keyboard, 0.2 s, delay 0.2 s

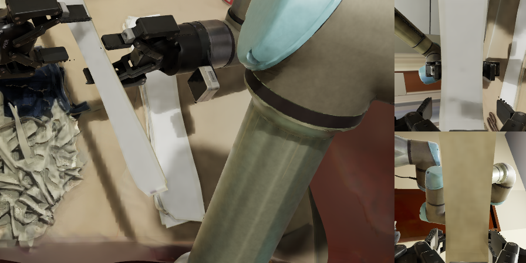R 9 632 387, -87 -26 -42, 23 -97 12, 75. L -23 628 421, 87 27 42, -24 96 -12, 87. Camera 858, 21 89 41, 97 -23 0

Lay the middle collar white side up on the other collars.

R> x11 L> d3 w1
